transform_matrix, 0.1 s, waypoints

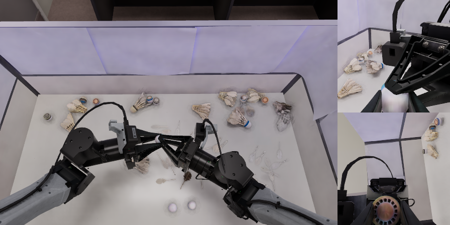R 318 -2 216, 53 85 -3, -9 2 -100, 25. L 319 16 215, 22 -97 -6, -97 -23 9, 24. Camera 142 -10 763, 43 -1 -90, -1 -100 0
right matrix: 0.845 -0.089 0.527 0.318 -0.528 0.018 0.849 -0.002 -0.085 -0.996 -0.032 0.216; gripper: 0.025
left matrix: 0.102 -0.969 0.225 0.319 -0.043 -0.230 -0.972 0.016 0.994 0.090 -0.065 0.215; gripper: 0.024

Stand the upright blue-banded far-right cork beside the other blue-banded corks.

right matrix: 0.847 -0.087 0.525 0.317 -0.526 0.010 0.850 -0.002 -0.079 -0.996 -0.037 0.216; gripper: 0.044
left matrix: 0.098 -0.970 0.224 0.319 -0.039 -0.229 -0.973 0.016 0.994 0.086 -0.061 0.216; gripper: 0.018
